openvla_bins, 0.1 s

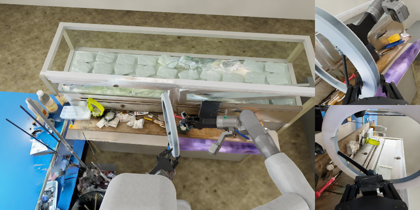R 122 80 1030, -93 2 36, -34 -44 -83, 34. L 74 210 1006, 70 -62 36, 67 74 -3, 36. Camera 1115, 0 -47 -88

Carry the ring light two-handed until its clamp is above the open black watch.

128 129 130 128 128 128 0 128 129 130 128 128 128 0
